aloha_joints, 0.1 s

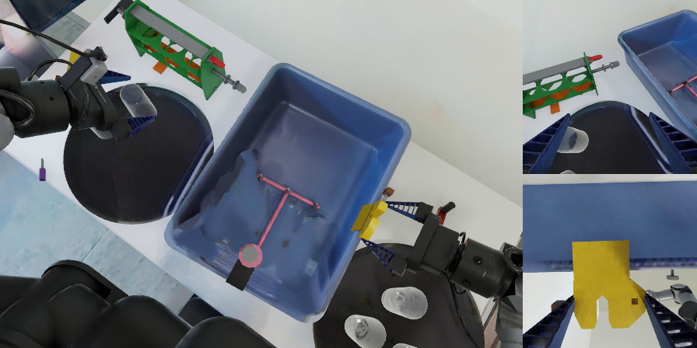R joints -55 -53 44 -57 -144 81 -9, 417 -104 171, -7 93 -36, -100 -8 -1, 85. L joints 46 67 59 -121 109 51 117, 341 426 254, 75 -29 -59, -36 -93 -1, 103. Camera 190 22 935, 23 16 -96, 57 -82 0
[0.809, 1.171, 1.030, -2.118, 1.897, 0.886, 2.048, 1.00, -0.956, -0.930, 0.760, -1.002, -2.508, 1.410, -0.157, 0.82]

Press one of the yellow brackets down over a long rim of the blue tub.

[0.809, 1.171, 1.030, -2.118, 1.897, 0.886, 2.048, 1.00, -0.954, -0.915, 0.769, -0.983, -2.499, 1.412, -0.167, 0.42]
